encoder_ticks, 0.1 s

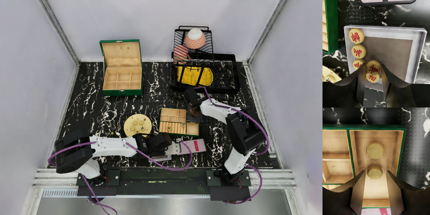R joints 28 99 59 -33 10 31, 292 -163 21, 32 -3 -95, -7 -100 0, 37. L joints -71 88 43 -16 -11 20, 145 27 24, 34 -38 -86, -94 -10 -33, 25. Camera -163 -6 950, 51 1 -86, 0 -100 -1
2369,3180,2715,1672,2161,2400,37,1238,3055,2537,1866,1924,2272,25

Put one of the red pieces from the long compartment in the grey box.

2370,3180,2721,1669,2164,2402,37,1237,3054,2536,1868,1924,2269,14
